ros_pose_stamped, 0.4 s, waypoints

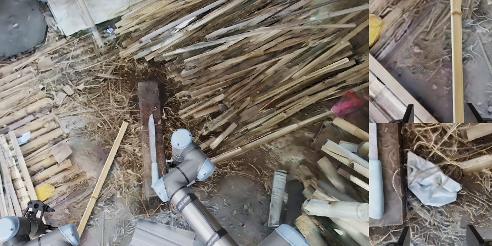R 560 70 222, 0 0 -100, 23 -97 0, 67. L 240 575 226, 17 -3 -98, -15 -99 0, 62. Camera 81 2 1591, 45 5 -89, 12 -99 0
right_pose: {position: {x: 0.5596, y: 0.0696, z: 0.2220}, orientation: {x: 0.993, y: 0.115, z: -0.002, w: 0.002}}
right_gripper: {position: 0.0671}
left_pose: {position: {x: 0.2401, y: 0.5751, z: 0.2263}, orientation: {x: 0.993, y: -0.077, z: 0.088, w: 0.007}}
left_gripper: {position: 0.0621}

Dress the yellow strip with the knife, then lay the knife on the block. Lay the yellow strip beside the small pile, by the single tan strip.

finished: true
